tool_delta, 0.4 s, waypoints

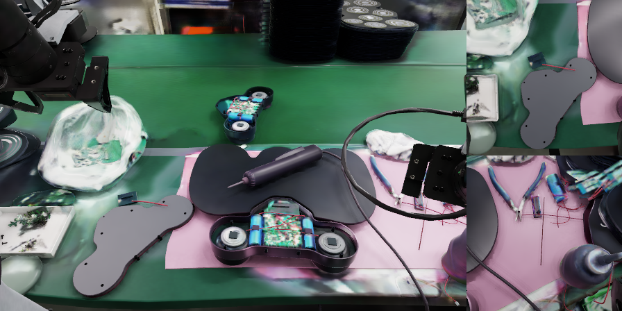R 303 333 320, 35 71 61, 89 -5 -45, 98. L -237 240 404, 2 89 46, 100 0 -3, 98. Camera 541, -2 64 76, 100 3 0

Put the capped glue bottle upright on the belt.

R489517479518518493501 L500500500
